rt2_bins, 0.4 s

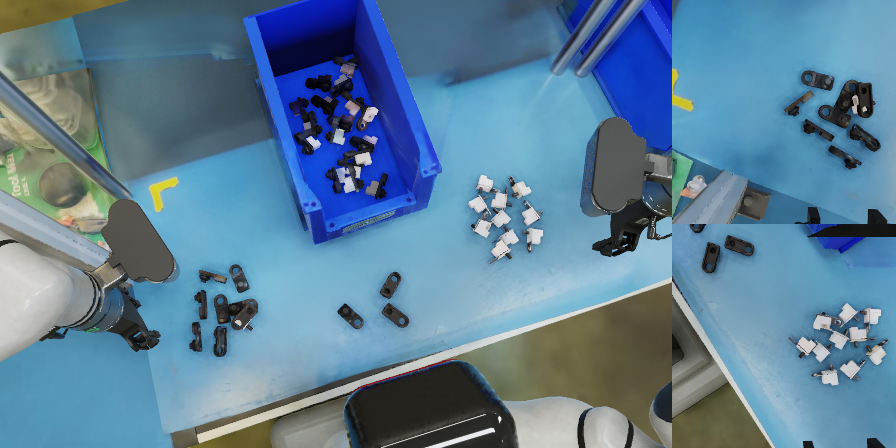R 216 -347 192, 0 0 -100, 86 -51 0, 47. L 289 277 149, 0 0 -100, -95 -32 0, 44. Camera 134 53 908, 26 -8 -96, -30 -95 0

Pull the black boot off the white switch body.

0 128 128 128 128 128 128 68 118 115 107 140 130 136 72
